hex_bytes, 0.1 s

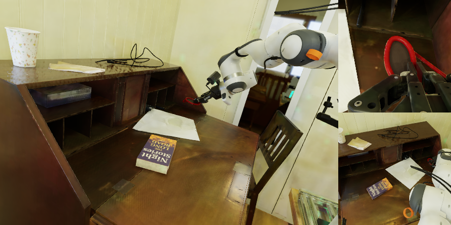R 223 325 1197, -66 61 44, 42 -19 89, 9. Camera 410, 6 34 94, 98 -19 0

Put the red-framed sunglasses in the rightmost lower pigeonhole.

7FE7FB800800800800FF6
